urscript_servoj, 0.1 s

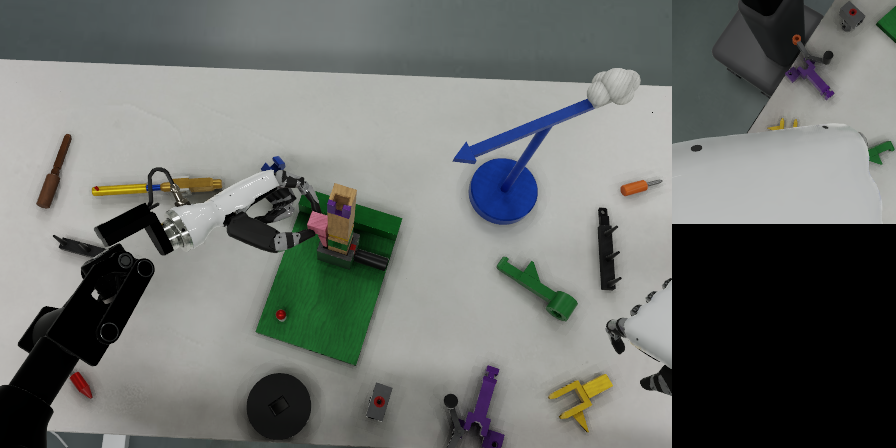R joints 59 -91 38 114 -97 36 28, 284 -293 225, -32 25 -91, 82 56 -14, 32, tips -42 128 184, -42 178 195, -48 131 147, -67 136 137, -87 143 129. L joints -41 17 -46 -50 76 -21 -22, 455 51 112, -25 -95 -16, 97 -26 0, 19, tips 18 114 195, 17 169 199, 28 130 154, 49 134 148, 71 139 144. Camera 195 9 956, 30 2 -96, 6 -100 0
servoj([1.0326, -1.5835, 0.6617, 1.9926, -1.6869, 0.6365, 0.4896]) # right
rq_move(170) # right
set_thumb([-0.042, 0.128, 0.184]) # right
set_index([-0.042, 0.178, 0.195]) # right
set_middle([-0.048, 0.131, 0.147]) # right
set_ring([-0.067, 0.136, 0.137]) # right
set_little([-0.087, 0.143, 0.129]) # right
servoj([-0.7093, 0.2916, -0.7977, -0.8798, 1.3273, -0.3584, -0.3876]) # left
rq_move(207) # left
set_thumb([0.018, 0.114, 0.195]) # left
set_index([0.017, 0.169, 0.199]) # left
set_middle([0.028, 0.130, 0.154]) # left
set_ring([0.049, 0.134, 0.148]) # left
set_little([0.071, 0.139, 0.144]) # left

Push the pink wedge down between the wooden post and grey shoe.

servoj([1.0318, -1.5847, 0.6624, 1.9912, -1.6854, 0.6377, 0.4896]) # right
rq_move(149) # right
servoj([-0.7087, 0.2900, -0.7943, -0.8872, 1.3349, -0.3463, -0.3836]) # left
rq_move(255) # left
